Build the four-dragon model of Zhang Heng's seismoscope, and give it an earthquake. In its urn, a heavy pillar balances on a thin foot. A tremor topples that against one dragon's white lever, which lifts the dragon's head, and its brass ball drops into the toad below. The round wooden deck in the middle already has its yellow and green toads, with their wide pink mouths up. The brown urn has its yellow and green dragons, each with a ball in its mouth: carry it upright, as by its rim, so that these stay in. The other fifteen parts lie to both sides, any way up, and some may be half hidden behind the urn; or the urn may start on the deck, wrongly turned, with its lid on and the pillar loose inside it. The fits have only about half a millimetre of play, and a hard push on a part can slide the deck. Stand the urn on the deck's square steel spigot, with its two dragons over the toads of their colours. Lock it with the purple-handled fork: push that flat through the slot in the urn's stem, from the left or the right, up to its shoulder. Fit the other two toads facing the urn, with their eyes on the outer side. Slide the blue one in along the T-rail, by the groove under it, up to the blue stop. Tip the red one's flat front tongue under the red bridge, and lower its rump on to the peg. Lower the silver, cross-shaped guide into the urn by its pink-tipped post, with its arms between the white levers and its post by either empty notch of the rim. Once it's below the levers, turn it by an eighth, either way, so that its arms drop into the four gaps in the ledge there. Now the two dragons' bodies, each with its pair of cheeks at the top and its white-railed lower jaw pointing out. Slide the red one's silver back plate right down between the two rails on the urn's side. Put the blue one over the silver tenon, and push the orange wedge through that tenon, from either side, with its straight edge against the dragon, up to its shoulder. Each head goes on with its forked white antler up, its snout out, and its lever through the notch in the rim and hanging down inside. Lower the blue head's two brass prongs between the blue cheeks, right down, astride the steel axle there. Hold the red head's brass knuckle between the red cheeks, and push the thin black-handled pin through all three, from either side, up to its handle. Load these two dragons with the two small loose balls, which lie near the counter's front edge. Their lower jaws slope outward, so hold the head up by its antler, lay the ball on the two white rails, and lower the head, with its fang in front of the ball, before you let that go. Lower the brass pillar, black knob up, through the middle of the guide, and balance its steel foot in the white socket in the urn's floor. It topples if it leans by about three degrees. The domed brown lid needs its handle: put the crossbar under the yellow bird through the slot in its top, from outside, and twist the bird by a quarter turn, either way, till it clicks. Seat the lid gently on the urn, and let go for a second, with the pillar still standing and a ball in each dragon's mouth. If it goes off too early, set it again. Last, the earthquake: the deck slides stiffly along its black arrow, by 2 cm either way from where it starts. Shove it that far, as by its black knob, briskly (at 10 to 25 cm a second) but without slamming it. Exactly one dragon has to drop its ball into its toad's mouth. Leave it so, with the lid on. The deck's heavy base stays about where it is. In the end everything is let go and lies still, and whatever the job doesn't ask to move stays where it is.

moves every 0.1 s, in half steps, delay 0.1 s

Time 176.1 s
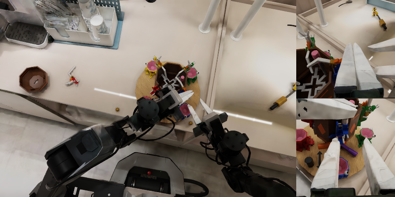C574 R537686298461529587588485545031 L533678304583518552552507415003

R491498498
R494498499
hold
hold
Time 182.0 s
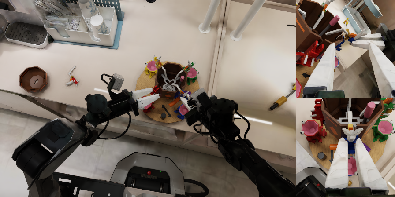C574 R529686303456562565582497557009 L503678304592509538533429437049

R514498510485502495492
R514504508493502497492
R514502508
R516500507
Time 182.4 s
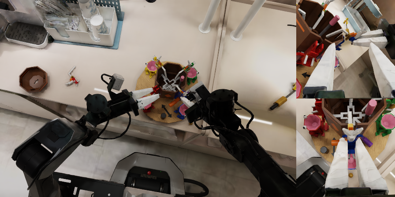C574 R529686303457567561582499558009 L503678304592509538533429437049

R516500507
R515500505
R515500505
R511500504
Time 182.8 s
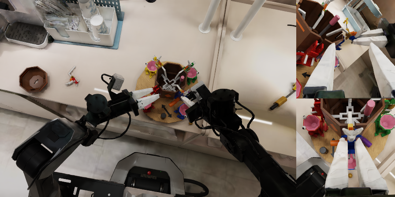C574 R530686304458567561582499557009 L503679304592509538533429437049

R507498503
hold
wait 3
R500508500
R500512500
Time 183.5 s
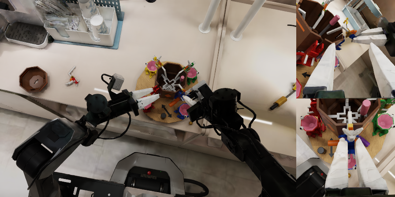C574 R531686304458566562582499557009 L503679304592509538533429438049

R500512498
R500514498
R500516500
R500520500
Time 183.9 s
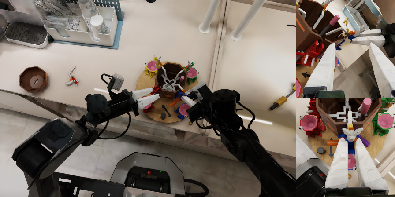C574 R531688304458566562582499557009 L503679304592509538533429438049

R500520500
R500514500
R500508500
hold
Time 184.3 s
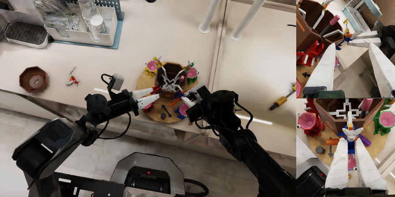C574 R530690304458566562582499557009 L503679304592509538533429438049

hold
hold
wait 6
R500506500
R500510500
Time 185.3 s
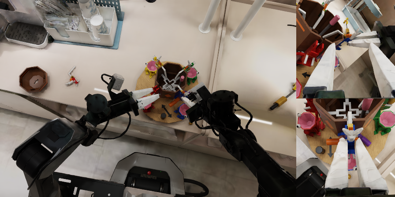C574 R530690304458566562582499557009 L503679304592509538533429438049

R498514498
R495514497
R495510497
R495506497
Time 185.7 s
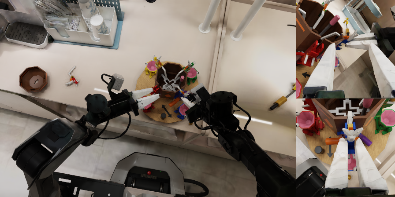C574 R530692305458566562582499557009 L503679304592509538533429438049

R495504497
R495504497
R495504497
R495504497
R495502497
R496502499
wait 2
R500502500500500500514
R500502500500500500511
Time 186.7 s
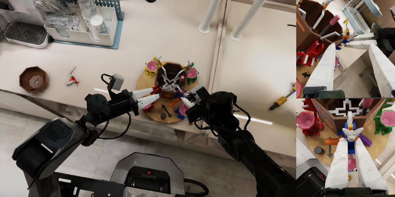C574 R530692305458566562582499557010 L503679304592509538533429438049

R500502500500500500509
R500496500
R500494500
R500494500
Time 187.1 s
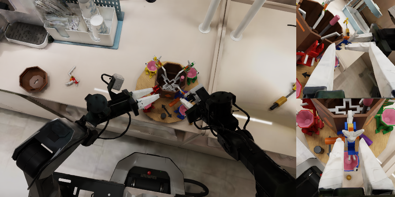C574 R530693304458567562582499557019 L503679304592509538533429438050

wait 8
R515480483 L517504495518498511475
R531460468 L537508491537494524475
R545480445497500496515 L559512479549496534486
R559514434492502491515 L569514475556496539500
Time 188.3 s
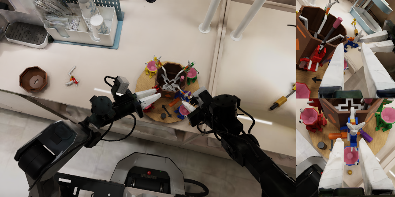C574 R533688299458566562582498557025 L508680304588513545546452425025

R560588430479502486509 L571514475554496539500
R554634437472500483500 L569514475552496539500
R548650442472500483500 L556512482542498529500
R543642447473500485500 L544512486530500521500
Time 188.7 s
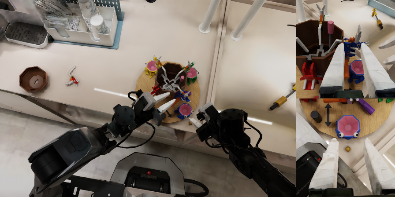C574 R542707287464577552581498559033 L520682300582517554556496417025

R523604471482500491500 L523510494514498512500
R507576495491500494500 L511500494
R503540504 L504498497
R502520500
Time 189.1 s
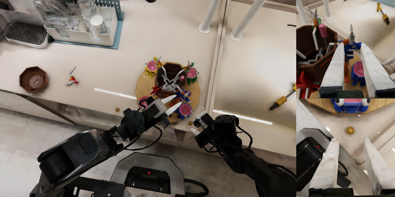C574 R544722284468583546581499559033 L522684300581518556557504418025

R502508498 L502498498
hold
hold
R502504498
